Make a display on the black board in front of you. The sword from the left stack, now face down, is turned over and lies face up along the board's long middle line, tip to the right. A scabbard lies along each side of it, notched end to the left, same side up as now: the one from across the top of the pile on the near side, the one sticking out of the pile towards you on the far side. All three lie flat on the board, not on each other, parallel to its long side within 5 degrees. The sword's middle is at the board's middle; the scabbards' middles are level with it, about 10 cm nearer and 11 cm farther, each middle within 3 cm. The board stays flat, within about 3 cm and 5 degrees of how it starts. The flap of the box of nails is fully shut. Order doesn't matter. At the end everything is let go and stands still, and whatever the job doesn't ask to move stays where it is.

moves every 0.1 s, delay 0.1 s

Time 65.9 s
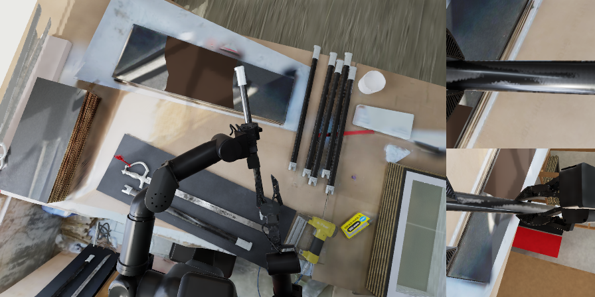C583 R553742248497527596598484508047e564748107 L535745305514590540402518492031e452675239

R555513452494512504500 L475508474500525506490e461497509
R555513452494512504500 L472509471499527506490e462497507
R555513452494513504500e470487464 L474510469498527505490
R555514451494513503500e472486469 L473512469499527506490
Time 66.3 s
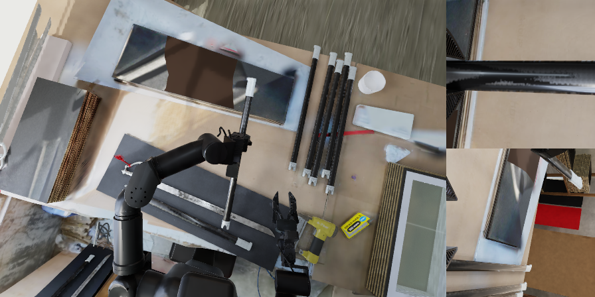C583 R573746230509535593599490494047e556743089 L525749293520592533405511528031e439673242

R555515451493513503500 L474510471500527506490
R556516451493512504494 L476511469500527506490
R556516452494512504494 L478512468500527506490
R557518451494513503489e491483480 L480514467500528506490
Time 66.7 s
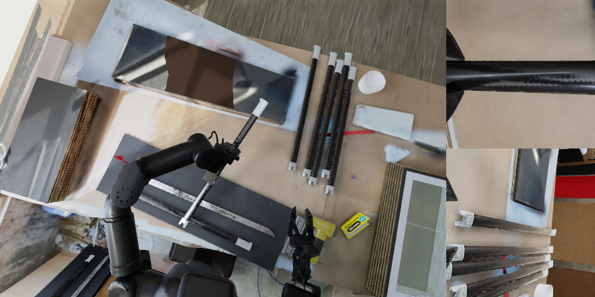C583 R593751211521542588598495479045e547738080 L516755280523594523423504563031e430671242

R555519451494513503492e496482482 L482516467500528506490
R555520451493512503488 L485517466499527506490
R553520452494512504491 L488517465499527506490
R553521452494512504485 L490520464499528506490
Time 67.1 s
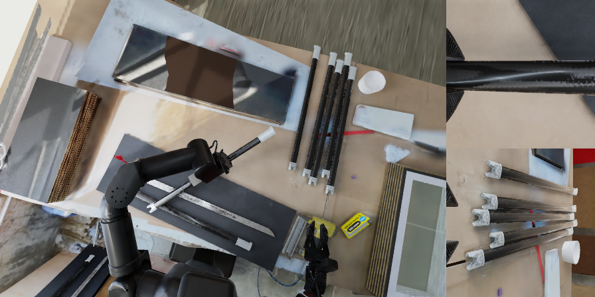C583 R614758193532550580593498464034e545733074 L508762267522596514453498588031e428671242

R553522452494512504489e507490493 L491522462499528506490
R553522453494512504484e511490494 L493523461499528507490
R553522452494512503489 L495524459499529507490
R549521454495511504487 L497525460499529506490
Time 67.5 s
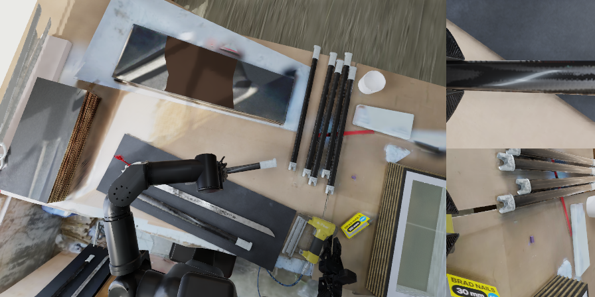C583 R634766175541558570586500450017e547730073 L504771253517598505492496600031e430673243

R547520456495511504492 L496525459498529506490
R538515467496508502489 L494527461499528507490e518499499
R528511476497506502494 L494528462499527507490e520499498
R515506487499503501500 L494528476500518505490
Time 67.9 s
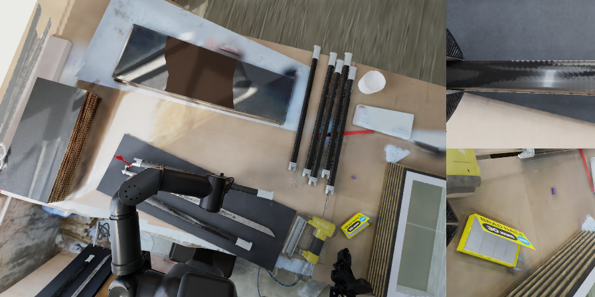C583 R650773159547564561579500439001e552729073 L503781238509600498531499595031e435676243

R506501495 L497529488500509502490
L497529494500504501490
L498526496
L500515499
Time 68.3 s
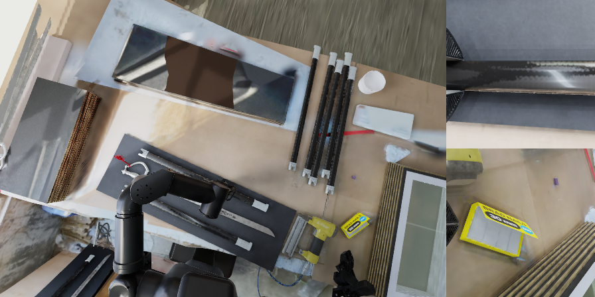C583 R652774158547564560579500438000e553729073 L502792233506600497543500590031e439679242

L500506500
hold
hold
R507502509 L500501501500500500516
R513502520 L500501501500500500516
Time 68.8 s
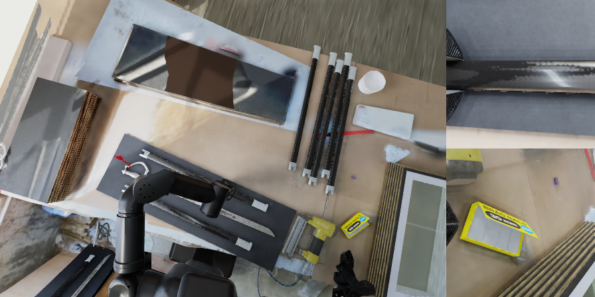C583 R653774158548564560578500438000e555729074 L502794233506600497543500590031e440681242

R520503537 L500501501500500500514
R525503547 L500501500500500500507
R527503554 L500486500
R528503556 L500471499
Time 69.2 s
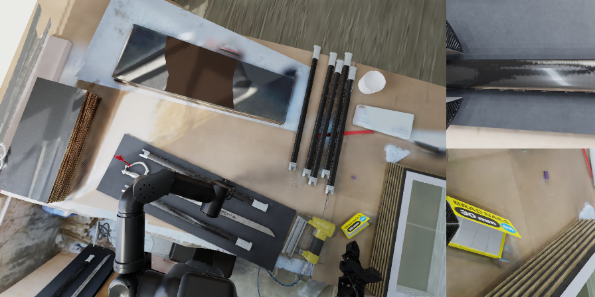C583 R663775170548564559578499437000e566732082 L501794233505600497543501590046e439680242

R528508549 L496451507501500499505
R528513542 L489440514501500499505
R521522519e515504524 L476441527502500499516
R514527501e503505512 L467447535502500499514
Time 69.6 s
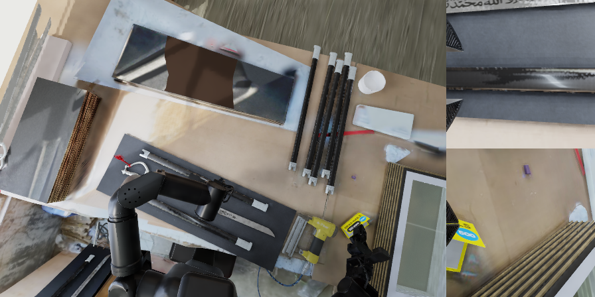C583 R674779187548564560578500438000e579733095 L497776235505600495544502590051e433669241

R506528493 L461453538502499499522
R502525494 L460456537502498499516
R500519497 L468466529502498499516
R500517498 L477475522502499499510
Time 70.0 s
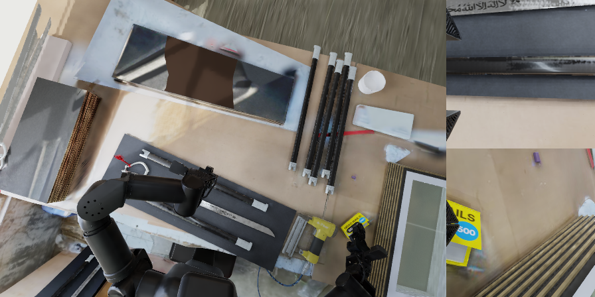C583 R678788185548564560578500438000e579735098 L483759248505600496544501590073e415657237

R499511500 L488487510501500500506
R497508499 L495495505
R495495500
R494483500
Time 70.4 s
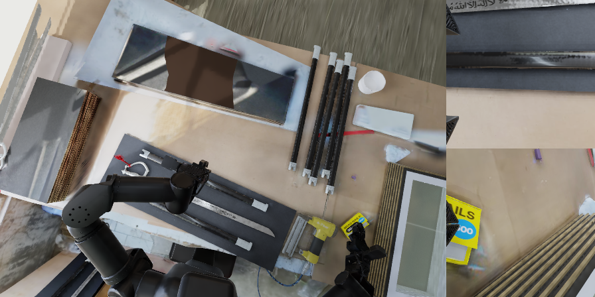C583 R678789185548563561578500438000e579735098 L479754252505600497543500590080e409654235

R485472488499500501519
R478466475500500499519
R468477459499500499540
R462488451499500500534
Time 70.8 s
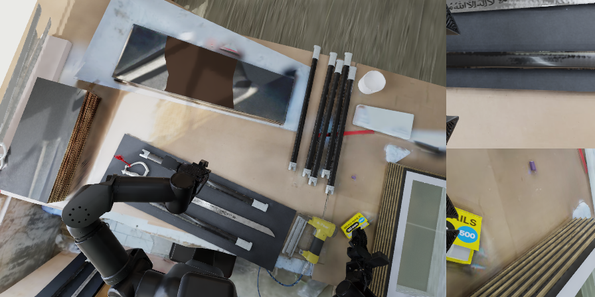C583 R672778180548564560578500438017e575733091 L479754252505600497543500590080e409654235

R462492451499500501540
R464493453499501501533
R473494464499501500533e464496478
R480496473499500500521e472497485
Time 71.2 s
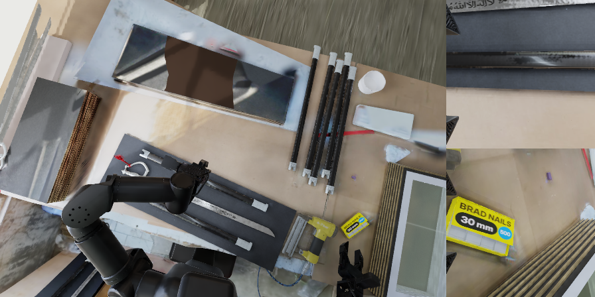C583 R658774162548564560578500437063e559732078 L479754252505600497543500590080e409654235

R490498487500500500512
R496500494
hold
hold
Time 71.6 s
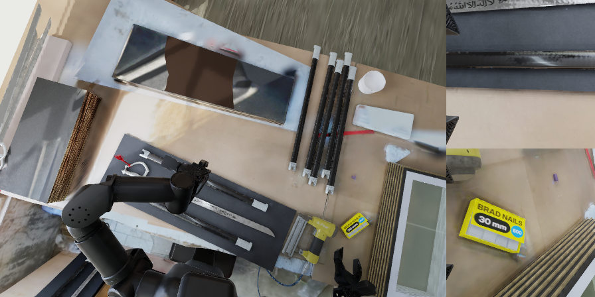C583 R654774157548564560578501437080e553731075 L479754252505600497543500590080e409654235

hold
hold
hold
hold
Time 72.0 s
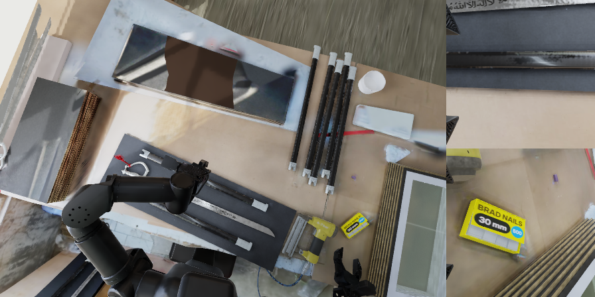C583 R654774157548564560578500437080e553731075 L479754252505600497543500590080e409654235

hold
hold
hold
hold
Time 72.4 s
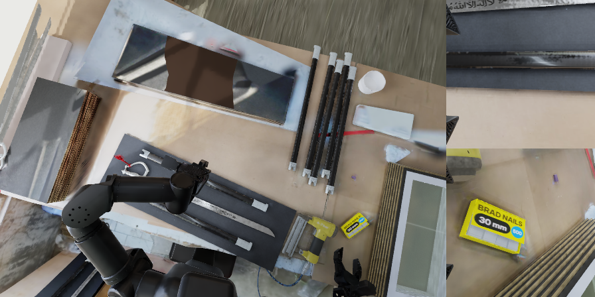C583 R654774157548564560578500437080e553731075 L479754252505600497543500590080e409654235

hold
hold
hold
hold
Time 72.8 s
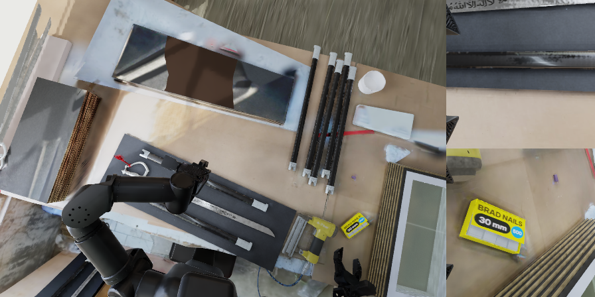C583 R654774157548564560578500437080e553731075 L479754252505600497543500590080e409654235

done
